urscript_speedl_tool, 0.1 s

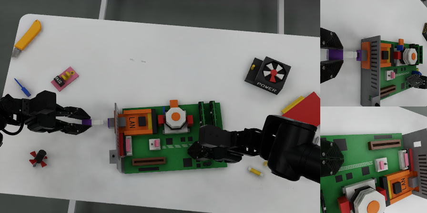R 98 1128 224, -57 82 6, 10 0 100, 0. L -221 1104 307, 71 70 6, 8 0 -100, 20. Camera 1158, 0 95 31, 100 0 0

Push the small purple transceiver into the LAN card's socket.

speedl(in_tool([0.000, 0.000, 0.000, -0.04, 0.00, -0.03]), a=5) # right
rq_move(255) # right
speedl(in_tool([-0.017, -0.004, 0.023, 0.00, 0.00, 0.00]), a=5) # left
rq_move(236) # left
